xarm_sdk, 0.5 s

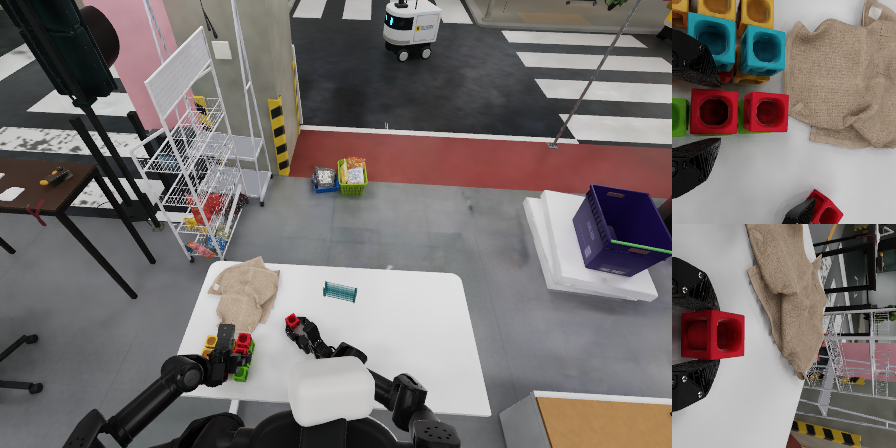R 519 191 20, 67 64 -37, 69 -73 0, 44. L 349 357 80, 50 0 -87, -1 -100 0, 51. Camera -74 -26 1335, 66 4 -75, 8 -100 1
right.set_servo_cartesian([519.1, 190.5, 19.8, 179.4, -68.2, 44.0])
right.set_gripper_position(408)
left.set_servo_cartesian([348.6, 357.3, 80.2, -179.7, -29.8, -0.6])
left.set_gripper_position(478)

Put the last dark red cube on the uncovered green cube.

right.set_servo_cartesian([518.8, 190.2, 18.9, 180.0, -67.9, 43.5])
right.set_gripper_position(719)
left.set_servo_cartesian([358.7, 339.8, 110.3, -179.9, -30.0, -3.2])
left.set_gripper_position(589)
